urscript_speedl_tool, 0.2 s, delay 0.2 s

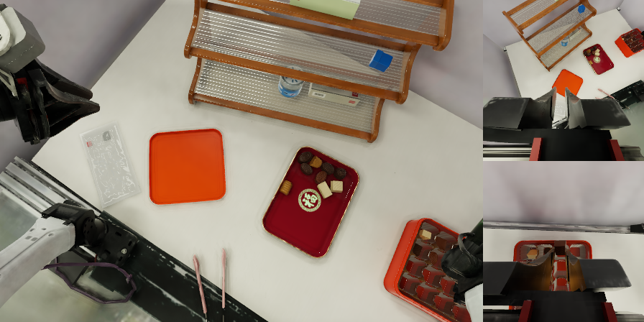R 500 680 -95, 74 53 -42, -49 -1 -87, 22. L -210 390 199, 73 48 49, 56 -1 -83, 20. Camera 762, 1 96 27, 100 -1 0

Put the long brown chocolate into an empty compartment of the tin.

speedl(in_tool([-0.014, 0.007, 0.008, -0.03, 0.00, -0.05]), a=5) # right
rq_move(210) # right
speedl(in_tool([0.000, 0.000, 0.000, 0.00, 0.00, 0.00]), a=5) # left
rq_move(197) # left
